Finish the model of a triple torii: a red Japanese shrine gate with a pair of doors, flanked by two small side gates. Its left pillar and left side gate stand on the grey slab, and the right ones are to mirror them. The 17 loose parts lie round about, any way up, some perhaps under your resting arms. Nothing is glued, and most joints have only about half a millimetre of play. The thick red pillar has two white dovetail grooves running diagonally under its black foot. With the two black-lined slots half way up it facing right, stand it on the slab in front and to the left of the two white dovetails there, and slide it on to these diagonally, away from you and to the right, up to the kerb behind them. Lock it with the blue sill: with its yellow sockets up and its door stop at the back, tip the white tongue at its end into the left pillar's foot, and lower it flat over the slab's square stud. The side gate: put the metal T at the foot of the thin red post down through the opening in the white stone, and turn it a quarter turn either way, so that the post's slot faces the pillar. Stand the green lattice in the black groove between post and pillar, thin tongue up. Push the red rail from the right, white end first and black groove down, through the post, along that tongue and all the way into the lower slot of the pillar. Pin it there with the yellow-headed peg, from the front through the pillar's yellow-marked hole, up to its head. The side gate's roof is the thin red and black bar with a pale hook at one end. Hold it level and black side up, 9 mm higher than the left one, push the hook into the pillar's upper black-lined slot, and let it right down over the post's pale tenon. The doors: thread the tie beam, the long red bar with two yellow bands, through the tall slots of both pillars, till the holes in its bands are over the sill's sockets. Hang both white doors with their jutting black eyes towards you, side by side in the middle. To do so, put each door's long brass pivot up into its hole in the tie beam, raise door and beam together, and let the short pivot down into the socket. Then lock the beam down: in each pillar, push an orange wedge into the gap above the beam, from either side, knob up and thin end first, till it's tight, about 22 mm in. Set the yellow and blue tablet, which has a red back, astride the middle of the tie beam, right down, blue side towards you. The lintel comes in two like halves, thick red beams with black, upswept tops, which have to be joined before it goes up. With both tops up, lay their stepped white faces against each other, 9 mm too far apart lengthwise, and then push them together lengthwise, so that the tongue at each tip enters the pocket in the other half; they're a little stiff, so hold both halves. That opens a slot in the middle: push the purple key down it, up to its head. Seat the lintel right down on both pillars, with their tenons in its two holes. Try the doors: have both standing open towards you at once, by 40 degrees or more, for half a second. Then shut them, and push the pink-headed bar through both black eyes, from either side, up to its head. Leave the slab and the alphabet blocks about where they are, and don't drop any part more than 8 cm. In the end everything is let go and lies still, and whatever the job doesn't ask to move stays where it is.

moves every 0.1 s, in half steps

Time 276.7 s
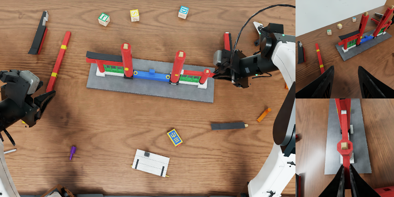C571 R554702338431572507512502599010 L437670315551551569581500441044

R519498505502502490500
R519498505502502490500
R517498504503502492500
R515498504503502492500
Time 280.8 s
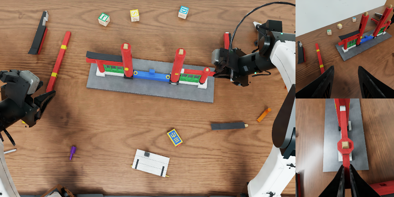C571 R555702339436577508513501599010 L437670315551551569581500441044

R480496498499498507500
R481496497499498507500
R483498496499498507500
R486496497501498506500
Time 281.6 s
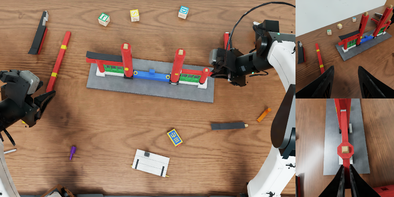C571 R553702339435576507513501599010 L437670315551551569581500441044

R497498499
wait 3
R496496502
R494494502503500501500
R493494503
R492494501
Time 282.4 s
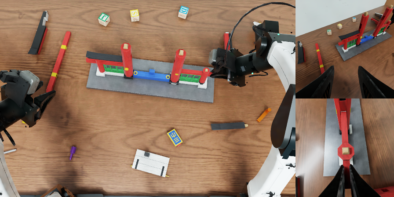C571 R552702339434575508513501599010 L437670315551551569581500441044

R493494503
R494494502
R494494502
R496494502
R496494502
R496494502
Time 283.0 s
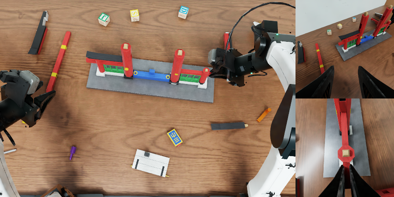C571 R552702339434575508512501599010 L437670315551551569581500441044

R499494503
R499496503
R499496503
R499496503
R499496503
R499496503
R499496503
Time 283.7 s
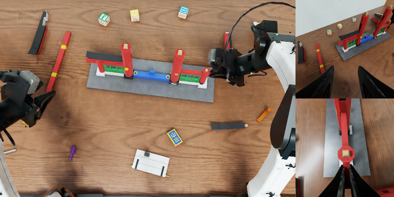C571 R552702339435576508513501599010 L437670315551551569581500441044

R499496503
R498496501
R499496503500500500516
R498496501500500500516
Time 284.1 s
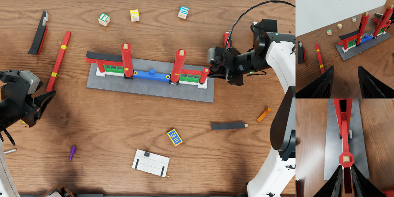C571 R549698339432572509512499599021 L437670315551551569581500441044

R511510500498500494508
R529536501493504488500
R532546499489504485500
R530544498489504485500
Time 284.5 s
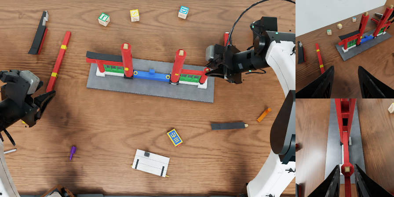C571 R547696340430571510511497599025 L437670315551551569581500441044

R528542499490502487500
R523534499493502488500
R517520499496502491500
R509508501
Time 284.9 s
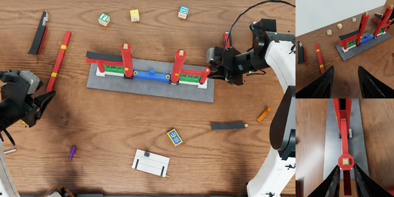C571 R550700340434575508512500599025 L437670315551551569581500441044

R504504500
hold
hold
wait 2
R514486498 L483520492496496502500
